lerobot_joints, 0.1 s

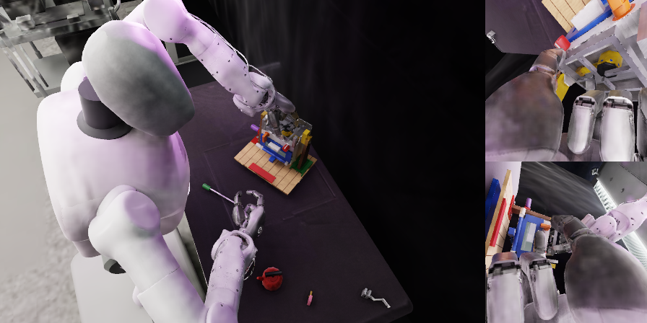R joints 48 -67 -4 109 -41 -29 30, 325 -86 123, 8 99 -9, -92 11 37, 18, tips -48 -80 194, -45 -105 193, -27 -77 96, -7 -80 91, 11 -88 81. L joints 136 -3 -64 90 -1 -18 -21, 532 36 204, -1 -29 -96, 89 44 -14, 47, tips -53 68 196, -53 126 197, -27 77 97, -6 80 92, 12 87 83. Camera 120 -559 1063, 22 52 -83, 92 -40 -1
{"right_j1.pos": 48.1, "right_j2.pos": -66.7, "right_j3.pos": -4.0, "right_j4.pos": 109.4, "right_j5.pos": -40.6, "right_j6.pos": -29.0, "right_j7.pos": 29.8, "right_grip.pos": 19, "right_thumb_x.pos": -48.0, "right_thumb_y.pos": -79.8, "right_thumb_z.pos": 194.0, "right_index_x.pos": -44.7, "right_index_y.pos": -104.7, "right_index_z.pos": 193.3, "right_middle_x.pos": -27.1, "right_middle_y.pos": -77.3, "right_middle_z.pos": 96.4, "right_ring_x.pos": -6.6, "right_ring_y.pos": -79.8, "right_ring_z.pos": 91.0, "right_little_x.pos": 11.0, "right_little_y.pos": -87.9, "right_little_z.pos": 81.0, "left_j1.pos": 135.8, "left_j2.pos": -3.3, "left_j3.pos": -64.0, "left_j4.pos": 90.3, "left_j5.pos": -0.9, "left_j6.pos": -18.0, "left_j7.pos": -20.8, "left_grip.pos": 48, "left_thumb_x.pos": -52.8, "left_thumb_y.pos": 67.6, "left_thumb_z.pos": 195.6, "left_index_x.pos": -52.5, "left_index_y.pos": 125.6, "left_index_z.pos": 196.6, "left_middle_x.pos": -27.2, "left_middle_y.pos": 77.1, "left_middle_z.pos": 97.2, "left_ring_x.pos": -6.5, "left_ring_y.pos": 80.5, "left_ring_z.pos": 92.4, "left_little_x.pos": 12.0, "left_little_y.pos": 87.3, "left_little_z.pos": 83.3}

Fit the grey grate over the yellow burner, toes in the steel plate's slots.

{"right_j1.pos": 48.1, "right_j2.pos": -66.7, "right_j3.pos": -4.0, "right_j4.pos": 109.4, "right_j5.pos": -40.6, "right_j6.pos": -29.0, "right_j7.pos": 29.8, "right_grip.pos": 23, "right_thumb_x.pos": -47.6, "right_thumb_y.pos": -80.4, "right_thumb_z.pos": 193.7, "right_index_x.pos": -44.5, "right_index_y.pos": -104.2, "right_index_z.pos": 193.1, "right_middle_x.pos": -27.0, "right_middle_y.pos": -77.2, "right_middle_z.pos": 96.6, "right_ring_x.pos": -6.6, "right_ring_y.pos": -79.9, "right_ring_z.pos": 90.9, "right_little_x.pos": 11.0, "right_little_y.pos": -88.0, "right_little_z.pos": 80.9, "left_j1.pos": 135.6, "left_j2.pos": -3.8, "left_j3.pos": -63.7, "left_j4.pos": 90.4, "left_j5.pos": -1.4, "left_j6.pos": -18.1, "left_j7.pos": -21.2, "left_grip.pos": 35, "left_thumb_x.pos": -52.8, "left_thumb_y.pos": 67.5, "left_thumb_z.pos": 195.6, "left_index_x.pos": -52.5, "left_index_y.pos": 125.7, "left_index_z.pos": 196.6, "left_middle_x.pos": -27.2, "left_middle_y.pos": 77.1, "left_middle_z.pos": 97.2, "left_ring_x.pos": -6.5, "left_ring_y.pos": 80.5, "left_ring_z.pos": 92.4, "left_little_x.pos": 12.0, "left_little_y.pos": 87.4, "left_little_z.pos": 83.1}
